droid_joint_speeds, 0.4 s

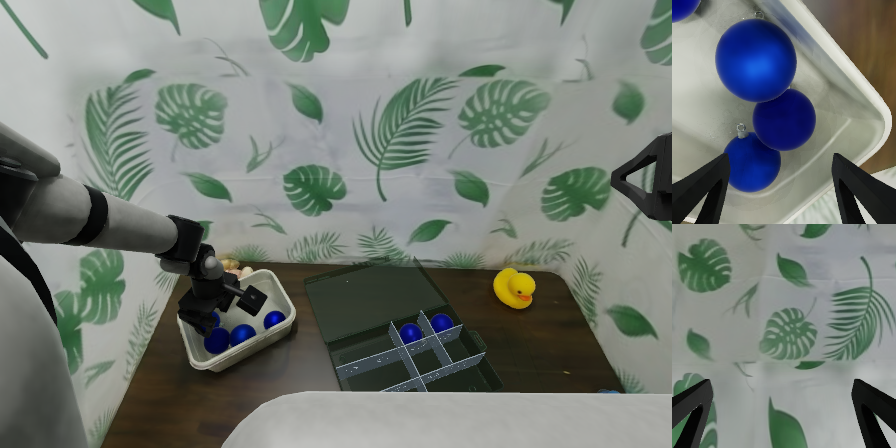R joints 50 71 126 -141 10 -68 -73, 319 -259 516, 79 -2 -61, 2 100 0, 89. L joints -68 40 -108 -69 8 6 -46, 401 307 94, -18 10 -98, -95 25 20, 63. Torso joints 720. Base. Camera 62 60 708, 71 0 -71, 1 -100 0

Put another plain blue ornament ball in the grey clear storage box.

[0.00, 0.00, 0.00, 0.00, 0.00, 0.00, 0.00, 0.01, 0.14, -0.04, 0.02, 0.13, -0.05, -0.07, 0.06, 0.28, 0.000, 0.000, 0.000, 0.000]
